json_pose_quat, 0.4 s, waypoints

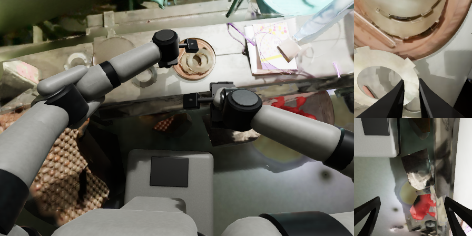R 297 -184 137, -1 1 -100, 100 -1 -1, 89. L 500 -14 51, 0 1 -100, -98 -21 0, 20. Camera 145 -76 744, 20 3 -98, 1 -100 -3
{"right": {"position": [0.297, -0.184, 0.137], "rotation": [0.006, -0.710, -0.704, 0.001], "gripper": 0.089}, "left": {"position": [0.500, -0.014, 0.051], "rotation": [0.003, -0.776, 0.630, 0.002], "gripper": 0.020}}

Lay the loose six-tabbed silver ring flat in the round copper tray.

{"left": {"position": [0.503, -0.075, 0.048], "rotation": [0.003, -0.739, 0.673, -0.004], "gripper": 0.000}}
